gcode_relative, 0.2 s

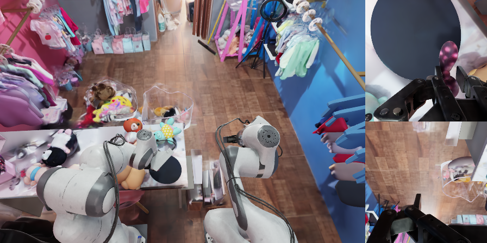R 345 -311 412, 48 0 -88, -1 100 0, 88. L 377 112 107, 0 0 -100, -73 69 0, 26. Camera -136 -31 1270, 57 -3 -82, -6 -100 0

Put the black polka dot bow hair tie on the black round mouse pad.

T2 G91 G1 X-5.3 Y-7.5 Z-15.2 A-0.2 B0.0 C0.2 S0.0
